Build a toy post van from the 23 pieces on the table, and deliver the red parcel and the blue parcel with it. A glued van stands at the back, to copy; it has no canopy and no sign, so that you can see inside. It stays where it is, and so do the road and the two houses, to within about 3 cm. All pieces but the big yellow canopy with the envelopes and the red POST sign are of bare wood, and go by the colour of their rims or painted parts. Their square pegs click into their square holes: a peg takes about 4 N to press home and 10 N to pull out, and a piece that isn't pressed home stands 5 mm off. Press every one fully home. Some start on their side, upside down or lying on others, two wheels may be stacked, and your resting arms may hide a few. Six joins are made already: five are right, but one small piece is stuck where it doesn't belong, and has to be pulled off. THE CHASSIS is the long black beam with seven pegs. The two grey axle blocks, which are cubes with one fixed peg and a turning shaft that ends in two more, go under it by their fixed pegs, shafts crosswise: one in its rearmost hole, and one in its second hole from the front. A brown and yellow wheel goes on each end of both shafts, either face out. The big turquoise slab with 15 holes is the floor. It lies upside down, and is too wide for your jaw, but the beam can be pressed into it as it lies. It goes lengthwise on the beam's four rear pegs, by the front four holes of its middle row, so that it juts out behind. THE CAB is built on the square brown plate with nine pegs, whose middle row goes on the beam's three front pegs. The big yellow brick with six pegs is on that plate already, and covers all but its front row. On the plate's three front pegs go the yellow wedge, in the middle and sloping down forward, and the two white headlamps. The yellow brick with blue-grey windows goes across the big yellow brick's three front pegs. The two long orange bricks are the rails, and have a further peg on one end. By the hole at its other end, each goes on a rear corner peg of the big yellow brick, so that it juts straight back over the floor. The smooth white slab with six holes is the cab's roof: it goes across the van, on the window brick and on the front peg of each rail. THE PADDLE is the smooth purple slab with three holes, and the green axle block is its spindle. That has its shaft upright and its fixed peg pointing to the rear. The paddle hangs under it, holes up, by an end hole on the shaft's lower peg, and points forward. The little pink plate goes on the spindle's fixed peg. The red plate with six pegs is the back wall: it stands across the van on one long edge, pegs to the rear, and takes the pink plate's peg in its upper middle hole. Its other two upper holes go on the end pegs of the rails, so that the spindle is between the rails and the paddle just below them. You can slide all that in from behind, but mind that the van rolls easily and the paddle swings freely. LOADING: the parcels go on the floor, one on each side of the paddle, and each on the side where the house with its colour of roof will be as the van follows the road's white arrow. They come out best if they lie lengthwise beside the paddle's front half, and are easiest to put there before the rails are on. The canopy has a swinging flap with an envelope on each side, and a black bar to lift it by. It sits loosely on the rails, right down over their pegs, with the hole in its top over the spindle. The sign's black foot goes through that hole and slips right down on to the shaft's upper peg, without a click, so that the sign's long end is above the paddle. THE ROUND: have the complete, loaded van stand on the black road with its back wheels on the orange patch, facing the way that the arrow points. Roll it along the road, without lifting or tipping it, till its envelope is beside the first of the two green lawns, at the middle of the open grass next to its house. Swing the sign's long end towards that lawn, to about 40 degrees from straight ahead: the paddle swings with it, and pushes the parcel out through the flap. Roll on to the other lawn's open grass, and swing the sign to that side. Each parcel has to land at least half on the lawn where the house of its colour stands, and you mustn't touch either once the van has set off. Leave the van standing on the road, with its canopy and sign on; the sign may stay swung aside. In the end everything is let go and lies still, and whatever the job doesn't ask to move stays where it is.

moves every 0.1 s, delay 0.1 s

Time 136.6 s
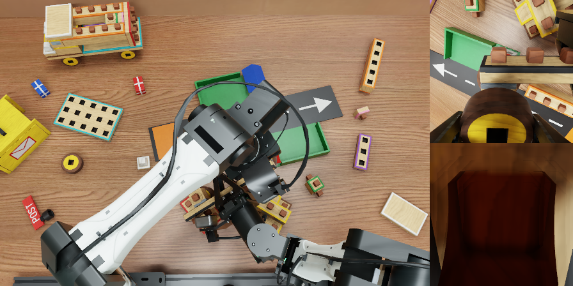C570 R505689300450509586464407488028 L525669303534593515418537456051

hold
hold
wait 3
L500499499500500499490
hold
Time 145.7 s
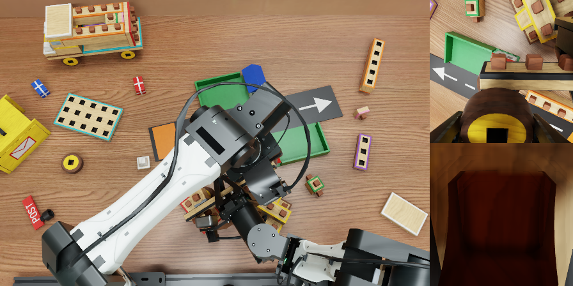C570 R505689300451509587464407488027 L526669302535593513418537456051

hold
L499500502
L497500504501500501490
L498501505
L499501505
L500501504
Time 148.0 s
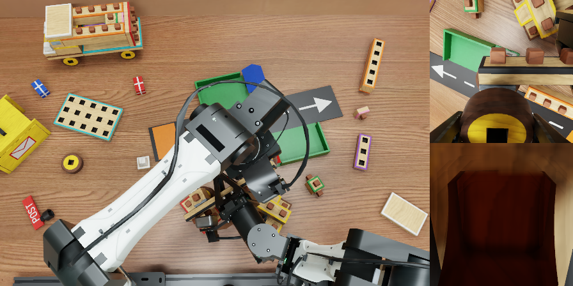C570 R505689300451509587464408488027 L525670303534593514418537456051

hold
L500500500
L501501500
L501502500
L501503499
L500504499
L500505499
L500506496
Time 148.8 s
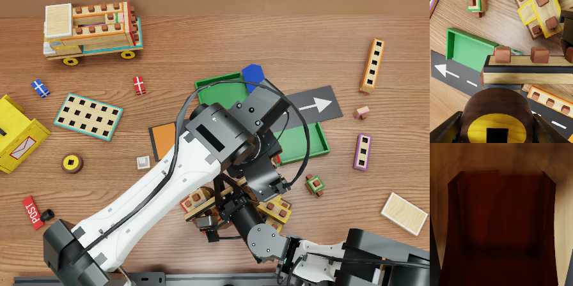C570 R505689300451509587464408488027 L526669304535592515418538456051

L500506493
L497507494
L493508495
L493508498
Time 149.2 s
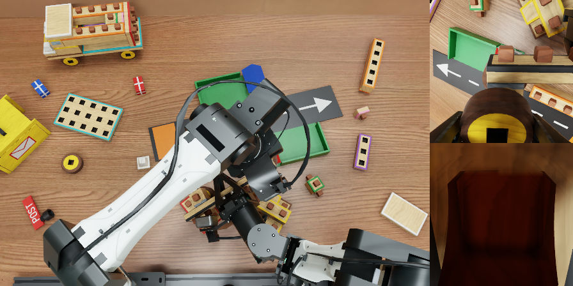C570 R505689300451509587464408488027 L526669304536592516419539457051

L494507499498500502490
L497505500
L501504499
L503503496
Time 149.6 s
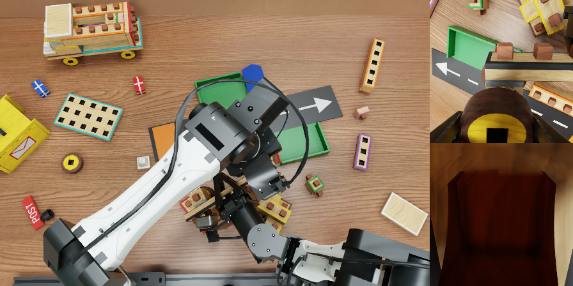C570 R505689300451509587464407489027 L526670305535592516419538456051

L503503493
L500504490
L497505490
L497506492
L496507494498500502490
L496507494498500502490
L497507494498500502490
L497507493498500502490
L497507493498500502490
L497507494498500502490
L497507494498500502490
L497507494498500502490
L497506494
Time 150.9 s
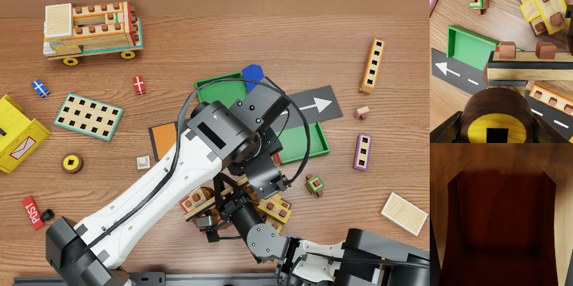C570 R505689300450509586464407489027 L526670305535592516419538456051

R500498501 L498505494
R500497501 L499504495
R500497500 L500503496
R499497500 L500503497
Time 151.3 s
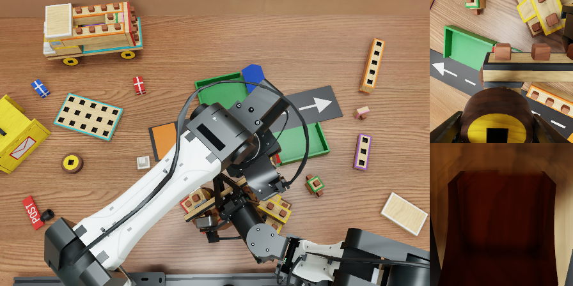C570 R505690300450510586463408489027 L525671305534593515418537456051

R500497500 L500503497
R500497501 L500502498
R500497500 L500502498
R500497500 L501502499
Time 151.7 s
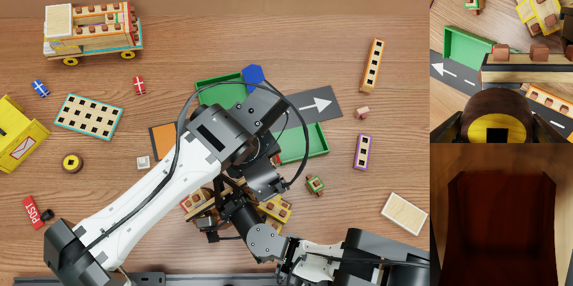C570 R505690300451510586463408489028 L525671304534593515418537456051

R500497500 L501502499
R500498500
R500498500
R500498500
R500498500
R499498500
R500498500
R500498500
R500498500 L500500500499500499490
L500499500498501499490
L498496499
L497492500
L498490498
L501488499
L503486499502500498490
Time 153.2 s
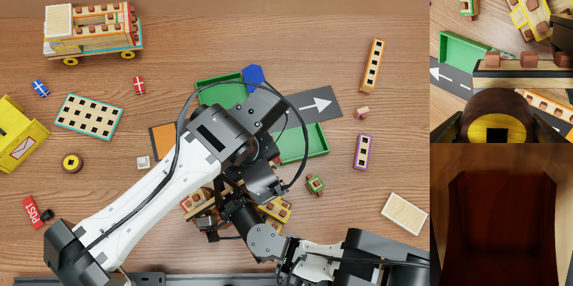C570 R505689300451509586463408489028 L525671302533594511418535455051

L503485498503500498490
L503485497503499498490
L503487500503499497490
L503489502503500497490
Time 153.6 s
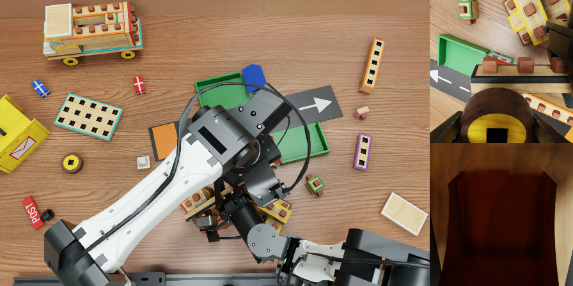C570 R505689301451509587464408488028 L525671300533594511417534455051

L502492505503500497490
L500494506503500497490
L500495506503500497490
L500495506502500497490
L500495506502500498490
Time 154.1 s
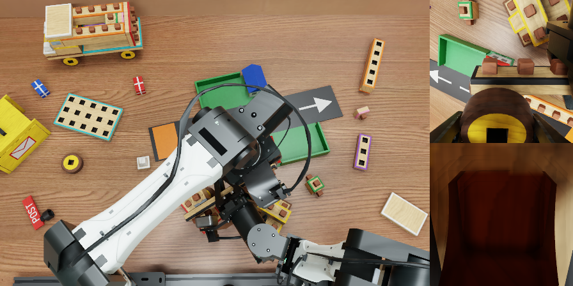C570 R505689301451509587464407489028 L525671301533594511417534455051

L500494506502500498490
L500494506502500498490
L500494506502500498490
L500494506502500498490
L501494505502500498490
L501494504502500498490
L501495504
L501495504
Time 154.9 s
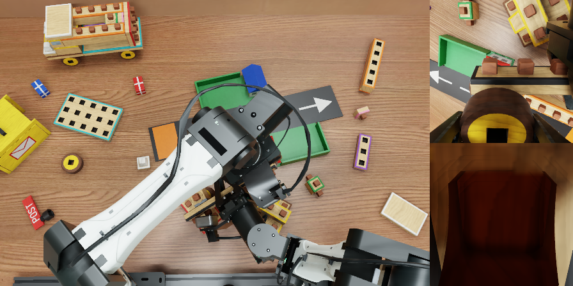C570 R505689301451509587464407489028 L525671301533594511417534456051

L501495504
L501495504
L501495503
L500495503
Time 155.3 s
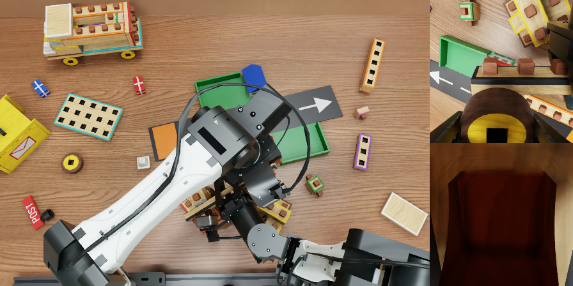C570 R505689301451509587464407489028 L525671301534593511417535456051

L500496503
L500496503
L499496502
L499497501
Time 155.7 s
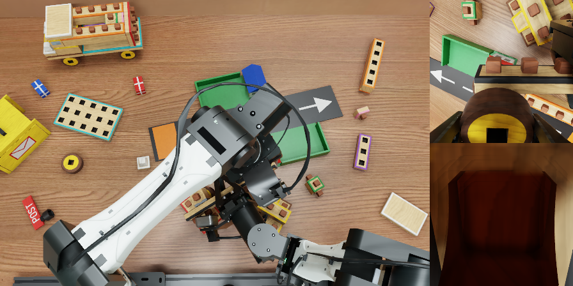C570 R505689301451508587463408488028 L526670301535593512418536456051

L499498501
L499498500
L499498500
hold
hold
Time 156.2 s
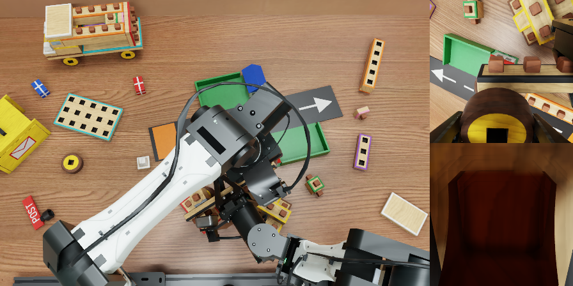C570 R505689300450508586463408488028 L526670302535593512418536456051

hold
L499494499501499500490
L499489498502499499490
L499492499
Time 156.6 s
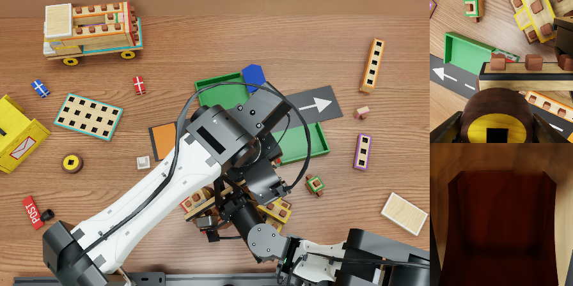C570 R505689300450508586463408488028 L526668302535593514418538456051

L497498499
L497500499
L497500499
L497500499
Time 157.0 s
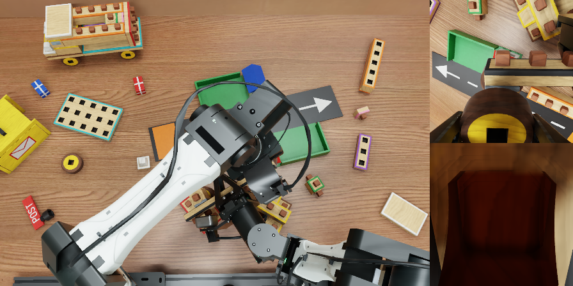C570 R505689300450508586464407488028 L526668303535592515418538456051

L498500498
L498500498
L498500498
L498500498
L498502498
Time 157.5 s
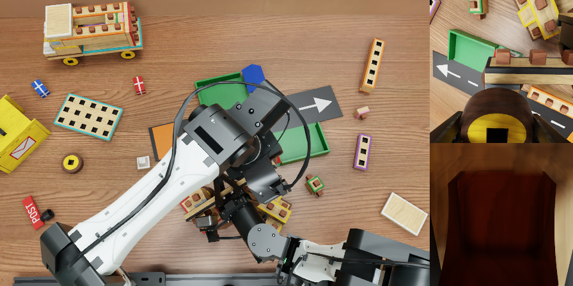C570 R505689300450508586464407488028 L526667303536592515419539456051

L499503498
L499504498
L499504499
L499503499
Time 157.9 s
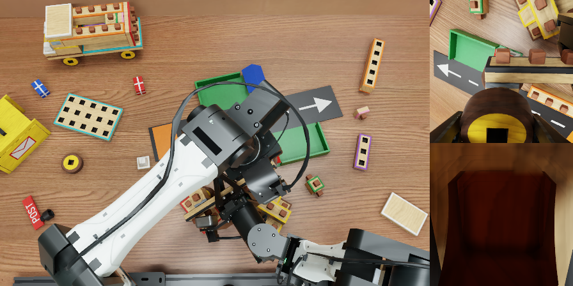C570 R505689300450508586464407488028 L525667302536592515419538456051

L500502499
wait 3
L500504501499500501490
L499506502498500502490
L500507503
L501508503
L502508502
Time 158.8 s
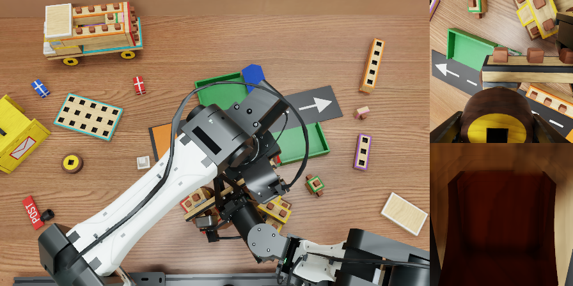C570 R505689300450508586464407488028 L525668303535592515419538456051

L502508502
L502508502
L502508502
L502506501
L501503501
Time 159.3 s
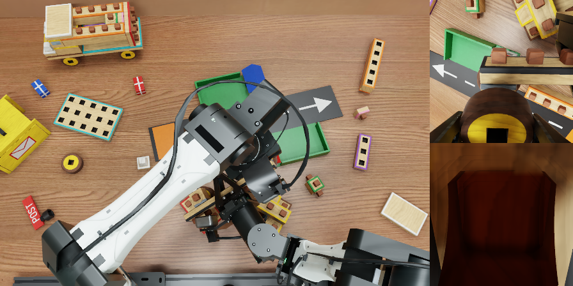C570 R505689300450508586464407488028 L525670303534593514418536455051

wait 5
L501500500
L502500500
L502501500
L502502500
L500503499
L499504497
L498503499
L497503502
L500502503
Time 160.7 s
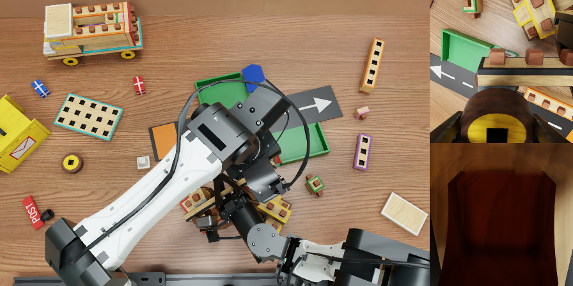C570 R505689300450509586464408489027 L525670304533593513418536455051

L503500504
L506500500
L508499498
L506500496
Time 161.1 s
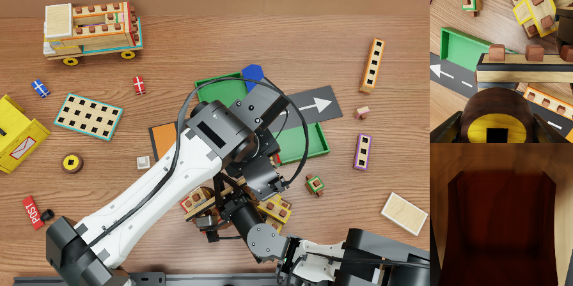C570 R505689301451509586464407489027 L525671304533593513418535455051

L504500495
L501501495
L498502496
L500503497
L502503499
L502503498
L502503498
L503503498
L503503498
L502503498
L502503498
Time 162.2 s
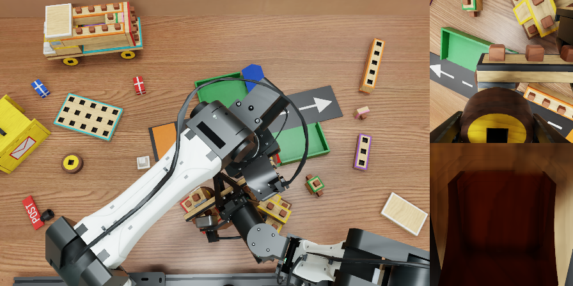C570 R505689301451509587464407489027 L525671304534593513418536455051

L501503498
L500503499
L500503499
L500503499
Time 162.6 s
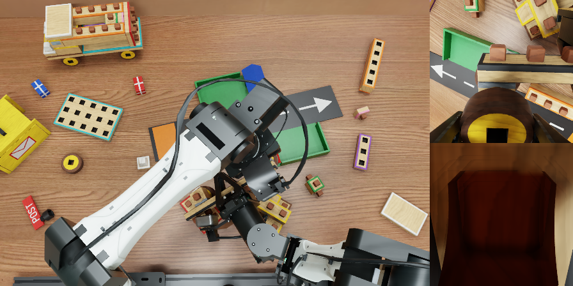C570 R505689301452509587464407489027 L525671304535593514419537455051

L500503499
L500503499
L500503499
L500503499
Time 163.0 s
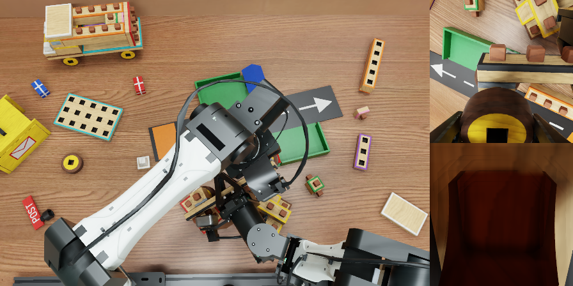C570 R505689301451509587464407489028 L525671304534593514419537455051

L500503499
L500502499
L500502499
L500501500499502501490
L500500500
L499496500
L498493499
L499491498
L501489497
L505488494
R501499501499502502490 L508487492500503498490
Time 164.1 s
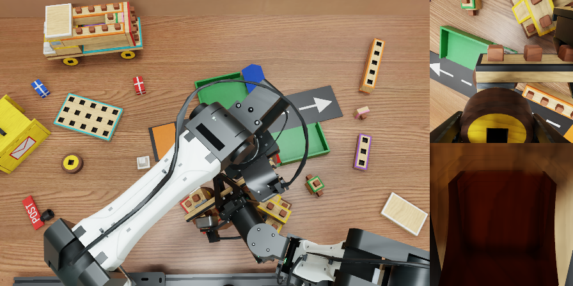C570 R505689300450509586462408488028 L524670303532594514418535455051

R501499502499502503490 L509486492500502498490
R501499502499502503490 L506488497
R501500502499502502490 L505491501
R501501501 L503494504
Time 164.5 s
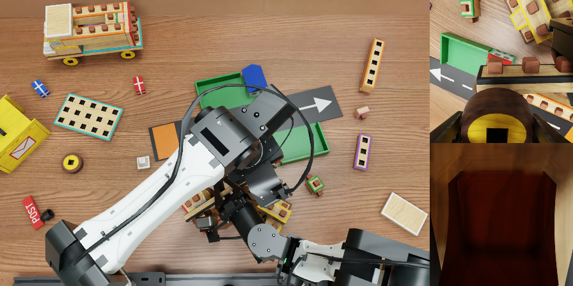C570 R505689300450508586463408487028 L526670301532594513417535456051

L502497505
L502497505
R501501501 L501496505
L501496505
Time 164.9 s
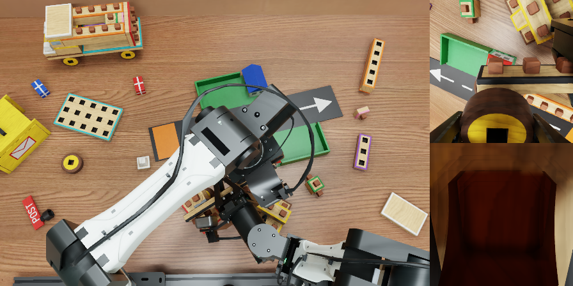C570 R505689300450508586464407488028 L526670301532594513417534456051

L501496504
L501496504
L501496504
L501496503
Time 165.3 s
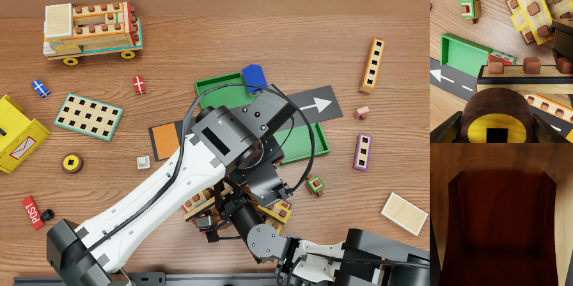C570 R505689300451509587464407489028 L526670301532594512417534456051

L501495503
L501495503
L501495503
L500495503
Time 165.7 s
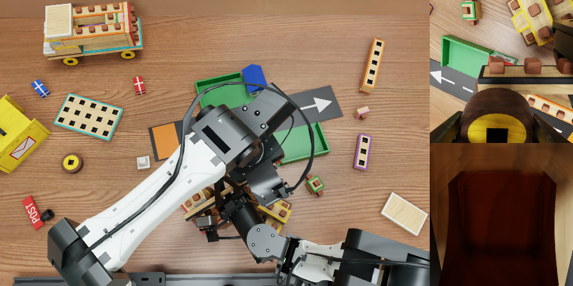C570 R505689301451508587464407489028 L527670301533594511417535456051

L500496502
L499497501
L499498500
L499498500
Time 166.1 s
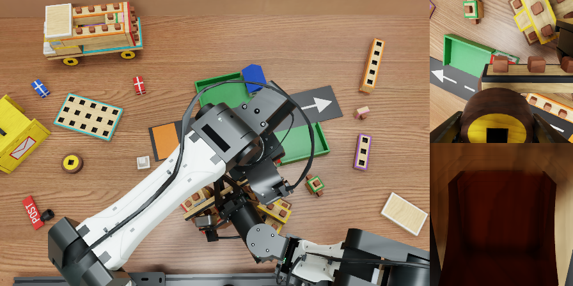C570 R505688301451508587464407489028 L527670302534593512417536457051

L499498500
L499498500
L499498500
L499498500
L499498500
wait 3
L494488499
L489478498502500500490
L487470499503500499490
L486467498504500498490
L490474499504500498490
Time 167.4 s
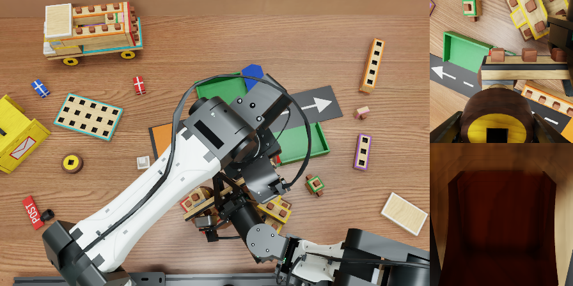C570 R505688301451508587464408488027 L523663302533594512417535456051

L495484499503500498490
L498493499
L498497499
L498497500
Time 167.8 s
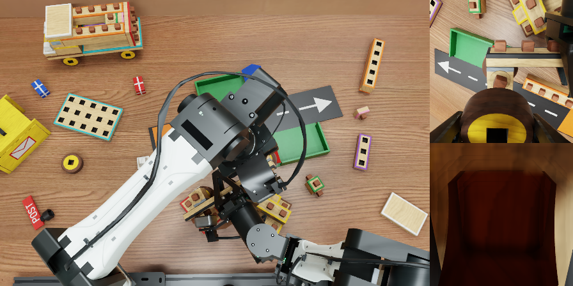C570 R505688301451508587464408488027 L522660301534593513417536457051

L498498500
L498498500
L499498499
L499498499
L499498499
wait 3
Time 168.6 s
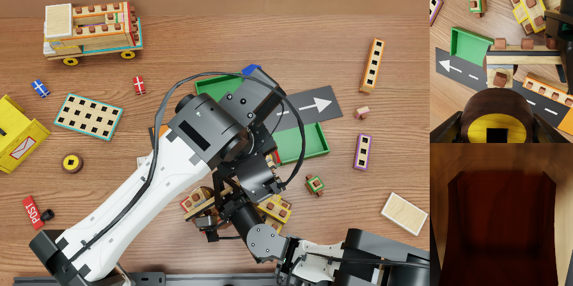C570 R505689300451509587463408488027 L522659301534593514418537457051

hold
L500501500493483497490
L500502501487466494490
L500503501482452492490
L500503501479445491490
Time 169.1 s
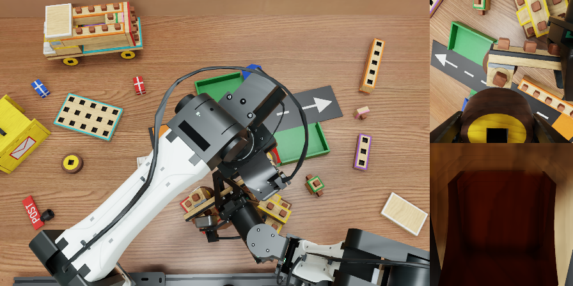C570 R505689300451509587464408489027 L522659302534593514431535437051

L500504501477442490490
L501504502476440489490
L501505502476439489490
L501506502475438489490
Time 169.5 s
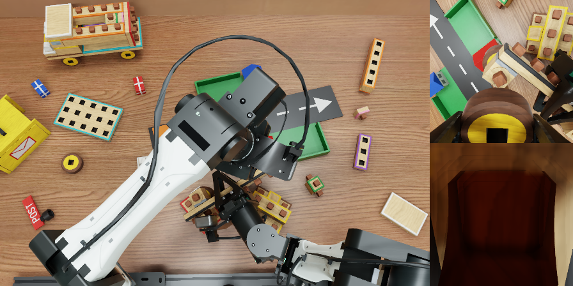C570 R505689300451509587464408489027 L522659302534593515479523405051

L501506501482455492490
L502505501488471495490
L502506501493485497490
L502506501496492499490
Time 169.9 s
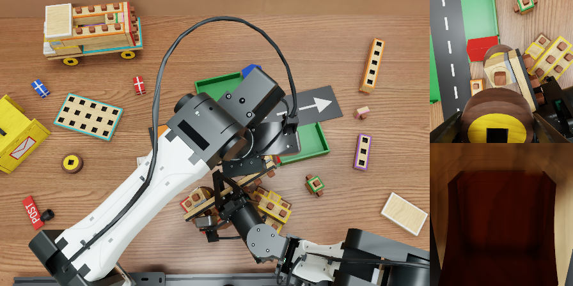C570 R505689300451509587464408489027 L521659302534593516516511402051

L502506501497496499490
L502506501498497500490
L502506501
L501506500
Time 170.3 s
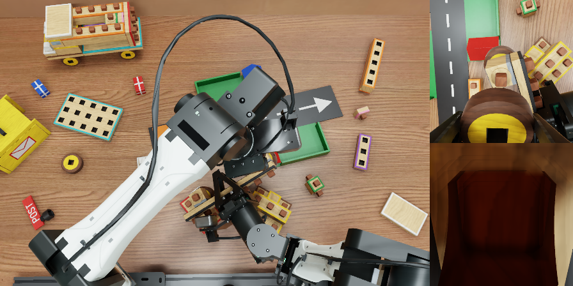C570 R505689300451509587464408489027 L522659303535592516520509402051

L501506500
L501505500
L501504500
L501503500
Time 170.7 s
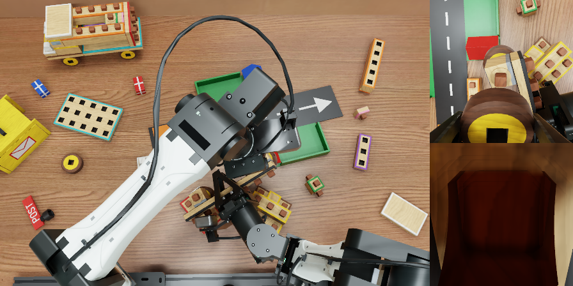C570 R505689300451509587464408489027 L522659303534593515520509402051

L501503500
L501502500
L501502500
L501502500
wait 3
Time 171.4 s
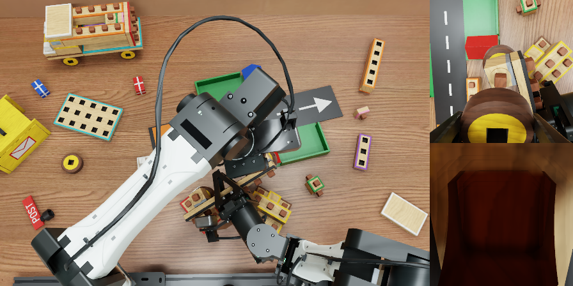C570 R505689300451509587464408489027 L522660303534593515520509402051

L504506500499499499490
L508512499499498498490
L507511498
L505510497498497499490
L506507498499497499490
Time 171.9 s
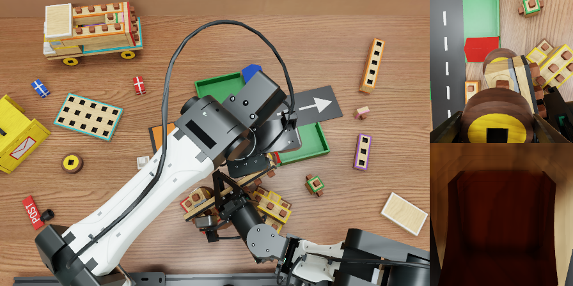C570 R505689300451509587464408489027 L523664304535593516522508403051

L505508498498497499490
L505507498498497499490
L504506498499497500490
L504507498
